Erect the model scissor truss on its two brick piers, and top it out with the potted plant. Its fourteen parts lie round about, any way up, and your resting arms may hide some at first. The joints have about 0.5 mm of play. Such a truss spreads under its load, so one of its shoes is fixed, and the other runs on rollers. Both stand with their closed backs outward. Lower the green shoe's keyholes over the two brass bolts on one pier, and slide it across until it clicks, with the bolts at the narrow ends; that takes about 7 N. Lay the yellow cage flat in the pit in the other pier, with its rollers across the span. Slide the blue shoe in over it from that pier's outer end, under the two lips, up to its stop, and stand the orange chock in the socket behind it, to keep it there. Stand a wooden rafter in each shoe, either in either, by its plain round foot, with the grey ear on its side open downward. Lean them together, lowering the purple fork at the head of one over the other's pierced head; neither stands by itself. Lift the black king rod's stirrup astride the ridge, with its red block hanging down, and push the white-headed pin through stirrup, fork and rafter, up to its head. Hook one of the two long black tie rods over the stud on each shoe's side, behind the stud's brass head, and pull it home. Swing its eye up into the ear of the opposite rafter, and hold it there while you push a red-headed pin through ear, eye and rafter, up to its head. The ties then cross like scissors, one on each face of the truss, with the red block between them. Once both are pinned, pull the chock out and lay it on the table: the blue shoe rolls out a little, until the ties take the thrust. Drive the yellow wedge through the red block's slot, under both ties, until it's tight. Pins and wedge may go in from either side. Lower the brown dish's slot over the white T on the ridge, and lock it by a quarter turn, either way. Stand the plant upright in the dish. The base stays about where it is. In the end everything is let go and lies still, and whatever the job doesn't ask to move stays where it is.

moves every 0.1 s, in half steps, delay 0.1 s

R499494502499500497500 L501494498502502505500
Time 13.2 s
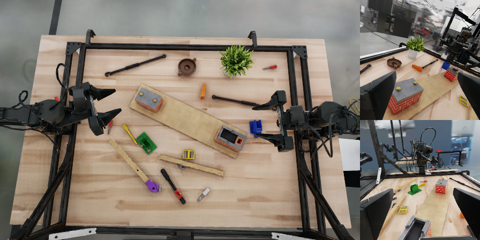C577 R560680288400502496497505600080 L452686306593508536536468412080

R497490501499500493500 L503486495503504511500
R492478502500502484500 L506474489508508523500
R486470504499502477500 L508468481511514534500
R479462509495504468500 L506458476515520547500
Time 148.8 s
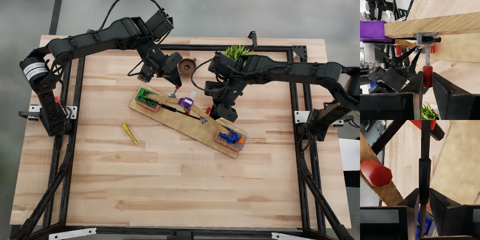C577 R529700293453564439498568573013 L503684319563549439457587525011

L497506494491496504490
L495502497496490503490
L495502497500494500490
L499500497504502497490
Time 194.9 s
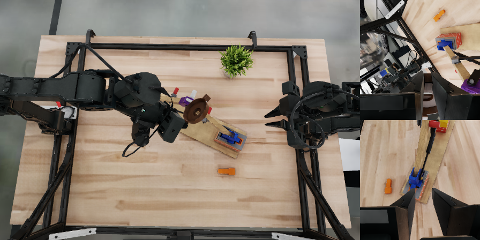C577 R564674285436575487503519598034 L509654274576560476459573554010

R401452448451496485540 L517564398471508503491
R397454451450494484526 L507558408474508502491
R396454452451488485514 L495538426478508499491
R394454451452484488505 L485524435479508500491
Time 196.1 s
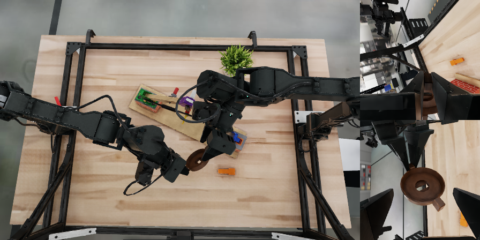C577 R518661262458560432501575566080 L508667250573551455462585536010

hold
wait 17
R491508491
R487516482
R485520481
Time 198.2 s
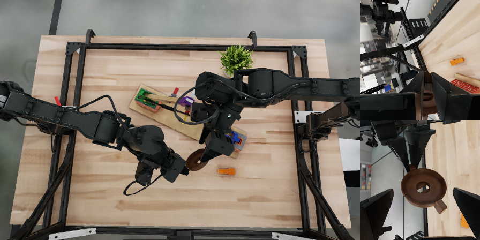C577 R517662260458560432500576565080 L508667250573551455462585536010

R490516485499502497500
R496510491
R497508494
R495508493
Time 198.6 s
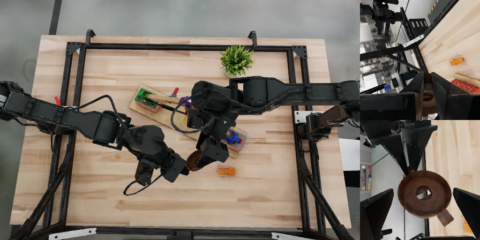C577 R516665258458560432502576565080 L508667250573551455462585536010

R495508493
R494508494
R495508493
R497506496
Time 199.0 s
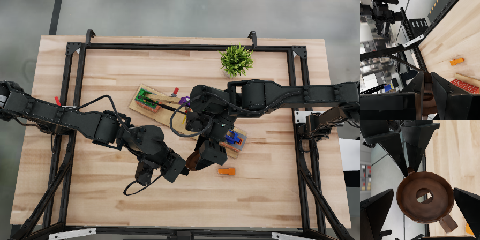C577 R515666257458560432502576565080 L508667250573551455462585536010

R497506496
R497506496
R497504496500500500460
R500502500500500500460
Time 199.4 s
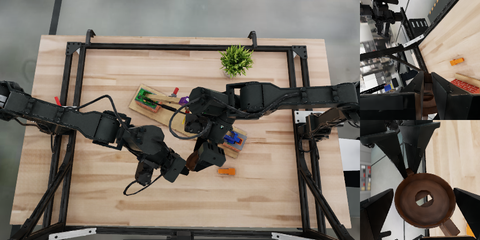C577 R514667256458560432502576565074 L508666249573551455462585536010

R500502500500500500460
R500502500500500500460
R500502500500500500460
hold
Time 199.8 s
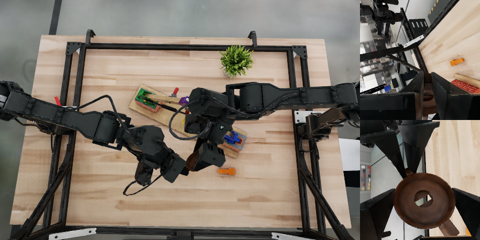C577 R514667256458560432502576565074 L508667249573552455462585536010

L502500501500500500514
R498500499 L502498501500500500512
L497496501500500500510
L495496502
L481488510
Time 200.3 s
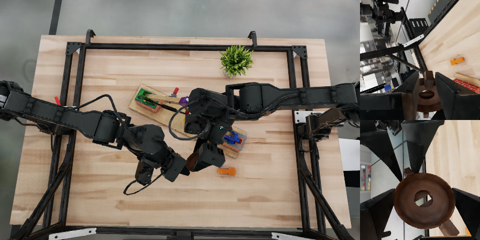C577 R514667256458560432502576565074 L508666250573551455462585536021

L467480519
L461474522
L461476522
R505488507503500504490 L467486519495496504500
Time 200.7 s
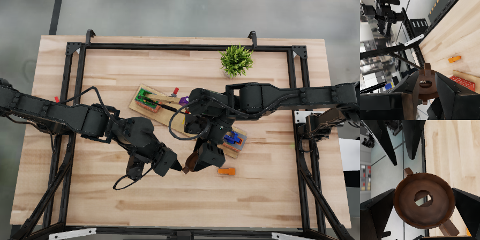C577 R514667256458560432502576565074 L501661254573551456462585536021

R509478512505498507490 L473496512491490509500
R520454527508496518490 L455504516478478520500
R526436539512494527490 L436506525468468530500
R516428566525492546490 L415514535457456538500
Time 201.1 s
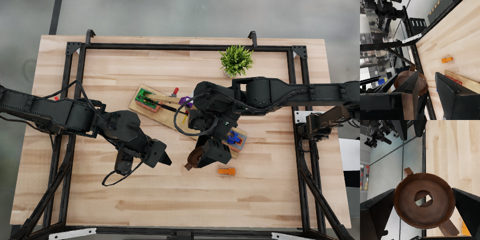C577 R517659261453558434492572569074 L492661258573554459448584518021

R502424583536488559490 L403518540450448541500
R478456599547482564490 L396526544447442542500
R458486607554478564490 L396530544447440542500
R460512599549478552490 L396538544449440538500
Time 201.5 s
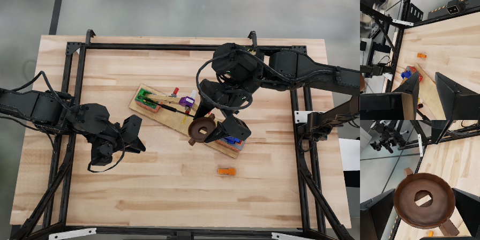C577 R513650280437553443458539582074 L472665266572562468430564467021

R466518591545482543490 L397544542450438537500
R479520573536486531490 L402550542450436534500
R488518560528490524490 L405554541451436532500
R495512538517494514490 L418552537457440529500
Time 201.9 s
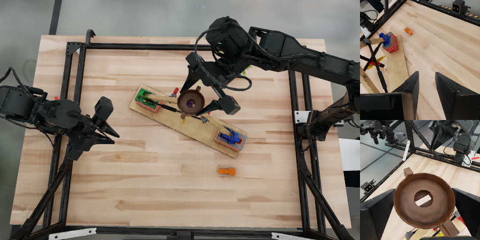C577 R508653295431551449443505582074 L451674274569569477445529422021

R498508524510496508490 L428550531463446526500
R500504509 L445542525473458517500
L455536519477466513500
L473522512486478508500
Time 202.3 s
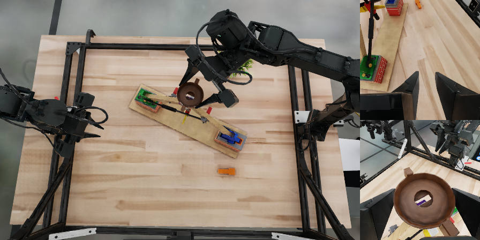C577 R508654299430550450442500581074 L440682279566574484471505405021

L485514507490486506500
L494506503496494503500
L497502501
hold
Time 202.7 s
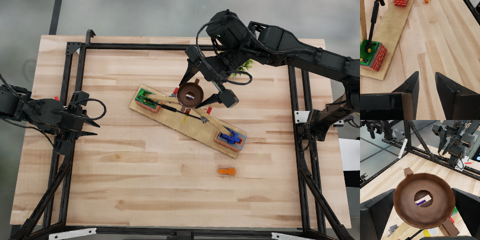C577 R508654298430550450442500581074 L437683280565574485477501403021

hold
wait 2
R498510499
R497520496
R497516496
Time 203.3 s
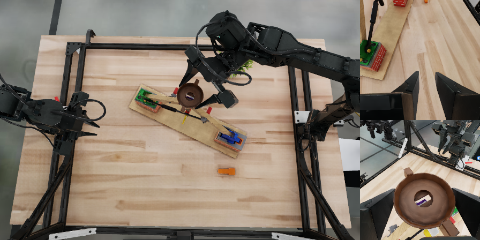C577 R508656298430551449442500581074 L437683280565574486477501403021

R498512499
R499512497
R500510500
R500508500
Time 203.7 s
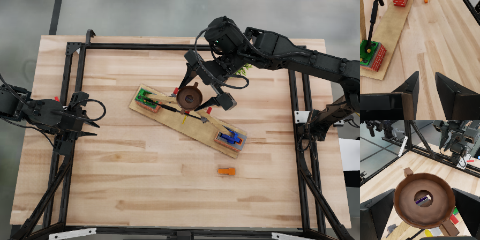C577 R508659298430551449441500581074 L437683280565574485477501403021

R500508500
R500508500
R500506500
R500510500
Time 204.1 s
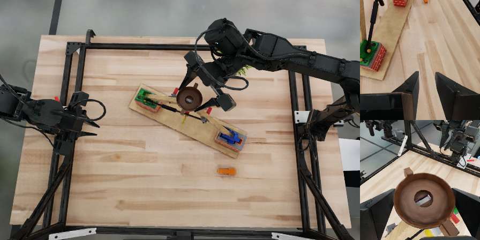C577 R508660298430550450442500581074 L437683280565574485477501403021

R500506500
R500508500
R500510500
R500510500
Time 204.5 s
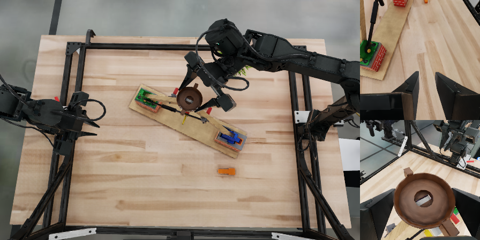C577 R508660298429549449441499581074 L437683280565574485477501403021

R500508500
R499508502
R500508500
hold
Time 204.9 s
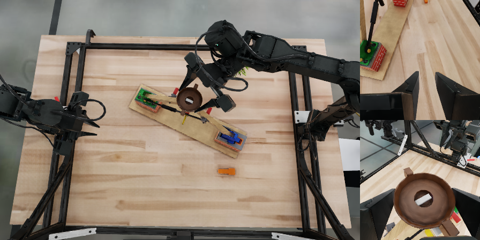C577 R508661298430550450442500581074 L437683280566574485477501403021

hold
R499500502500512500490
R499500502500522500490
R498500504498540499490
R499500506498552499490
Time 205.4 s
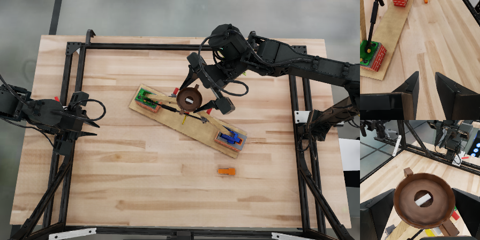C577 R508661298424550460453499588074 L437683280566574485477501403021

R499502506496562500490
R499502506496568500490
R500500509497572501490
R500500509496574500490
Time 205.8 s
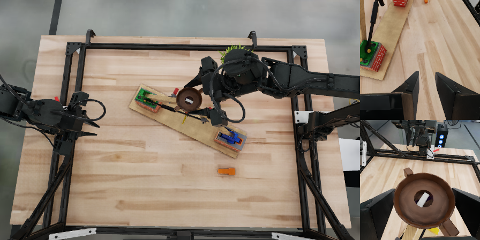C577 R507661299414551498498499600074 L437683280566574485477501403021

R501502510496572500490
R501500507497570501490
R502502508498572499490
R503502506496572498490
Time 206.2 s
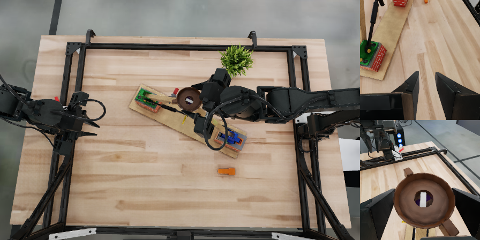C577 R508661300423550540545499589074 L437683280566574485477501403021

R505500507496566500490
R505500507497560501490
R504498505500546500490
R503500504500534500490
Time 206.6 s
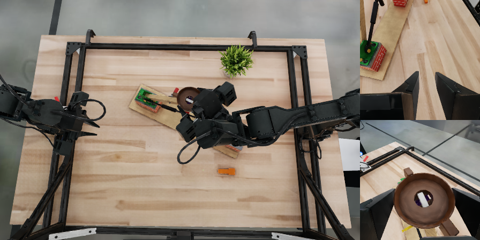C577 R509661301446550567578500563074 L437683280566574485477501403021

R501498503500516500490
hold
R500500500500500500514
R500500500500500500507
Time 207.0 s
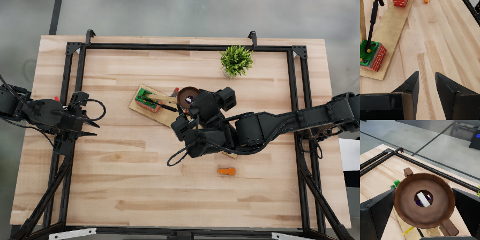C577 R509661301450550571581499558074 L437683280566574485477501403021

R502498496498500499506
R503496495
R514486483
R523478471
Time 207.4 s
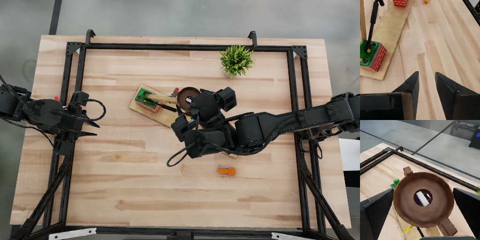C577 R510661300451552570581498558079 L437683280566574485477501403021

R526472464
R527470467
R518482480
R506492494
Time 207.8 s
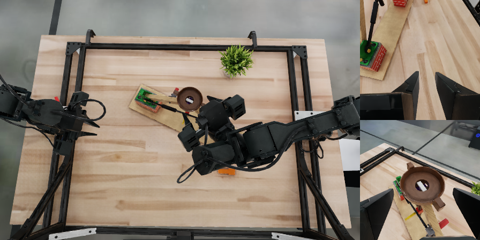C577 R514656293451551570581499558079 L437683280566574485477501403021

hold
hold
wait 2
R506498501503504506500
R514496503506508510500
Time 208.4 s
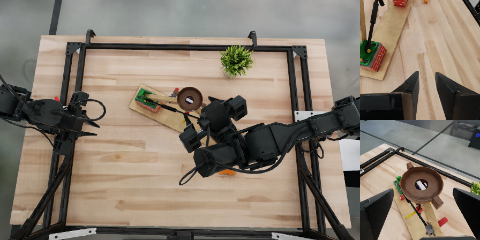C577 R515656293451550571582499558079 L437683280566574485477501403021

R540486522509512516500
R562478541512516520500
R587484559514518521500
R600492564515516519500
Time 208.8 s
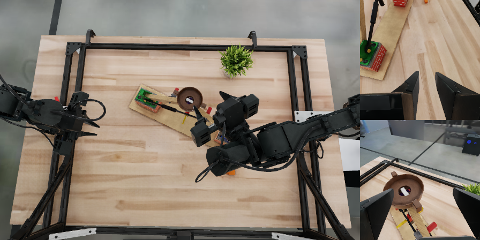C577 R526652300452538579586506550079 L437683280566574485477501403021

R603514565514516517500
R600530559513514514500
R588558552512512507500
R579576548511512504500
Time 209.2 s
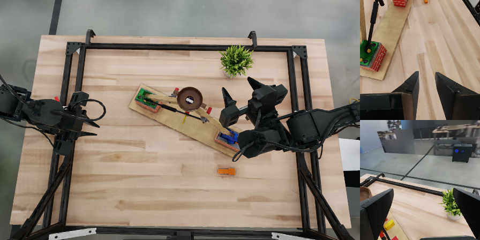C577 R546657312456526586590511542079 L437683280566574485477501403021

R563598543510512499500
R550610538509510496500
R530618537507510492500
R516622538503508490500
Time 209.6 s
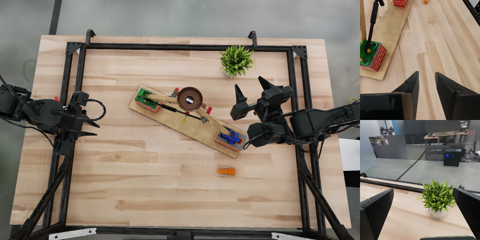C577 R556678320463521591593506536079 L437683280566574485477501403021

R506614540500508491500
R502608542500508491500
R499594543501506494500
R500586546501506494500
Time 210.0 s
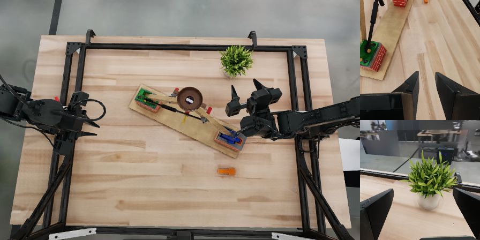C577 R558700329470523593595501531079 L437683280566574485477501403021

R501568544
R503554540501504498500
R504540530
R505530523501502498500
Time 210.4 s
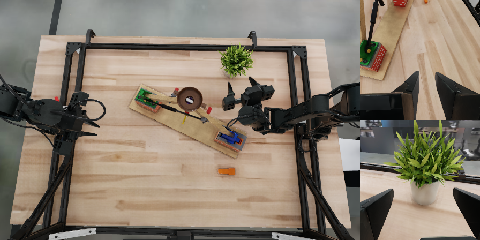C577 R559711336473523593596499528079 L437683280566574485477501403021

R505520516
R503512511
R503506504
hold
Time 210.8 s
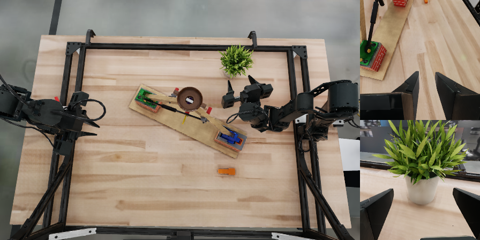C577 R559714339473523594596499528079 L437683280566574485477501403021

hold
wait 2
R494506524502502501500
R488510548
R484510559502504501500
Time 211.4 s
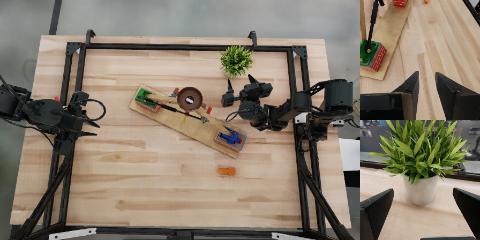C577 R558715343474522594596499526079 L437683280566574485477501403021

R483508557
R490506535
R491504525
R492504523
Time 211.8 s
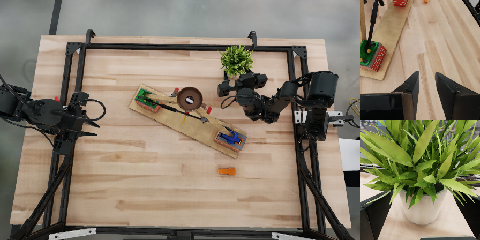C577 R556717351475523594597499526079 L437683280566574485477501403021

R493502521
R496502511
R499500506500502500460
R501500503500502500460
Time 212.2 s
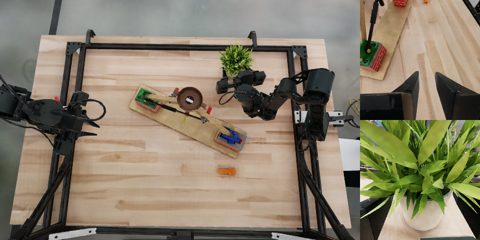C577 R555718354476523594597499525068 L437683280566574485477501403021

R499498502500500500460
R500500500500500500460
R500496500500500500460
R500492500500500500460
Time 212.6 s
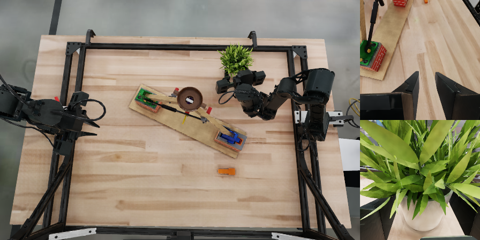C577 R555717354476523594597499525062 L437683280566574485477501403021

R500472500
R501454498
R500466500
R500488500
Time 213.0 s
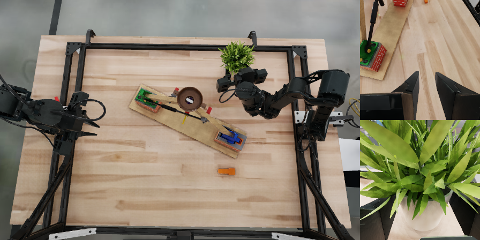C577 R555712354476523594597498525062 L437683280566574485477501403021

hold
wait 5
R493490496500498500490
R485480494500496500490
R470454484499490502490
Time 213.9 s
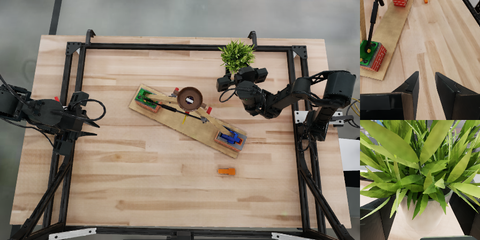C577 R554710353475523594597498526062 L437683280566574485477501403021

R459432475499484502490
R454404463499480506490
R455388457499478506490
R465382451498476508490
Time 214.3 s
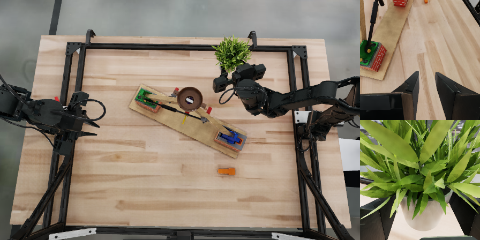C577 R545692347463523590593502538062 L437683280566574485477501403021

R474378452498474508490
R483380447498474508490
R487378445500474509490
R486382438501470507490
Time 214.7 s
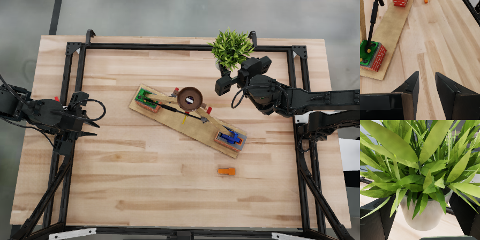C577 R540669337446521582584508553062 L437683280566574485477501403021

R486384433500468504490
R472394426502462501490
R460404419504460497490
R435428414507458492490
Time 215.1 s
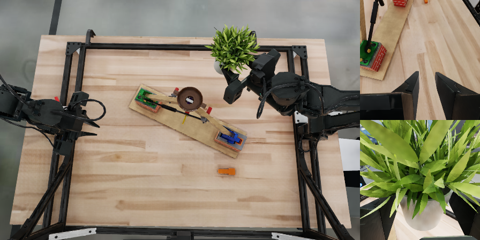C577 R534647322427520566568509573062 L437683280566574485477501403021

R416450411508456489490
R413480421508460489490
R420498429507466492490
R436510447506474494490
